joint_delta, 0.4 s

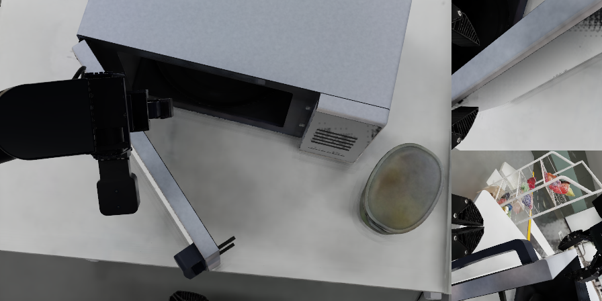R joints -9 -40 94 -111 -28 -20 -35, 154 107 189, 60 75 -26, 67 -66 -35, 0. L joints 92 120 74 -119 -39 -10 -67, 432 208 237, 34 5 -94, -16 99 0, 79. Camera 141 35 1174, 25 2 -97, 9 -100 0

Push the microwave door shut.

R468551488534473539526500 L488487510487524496481499
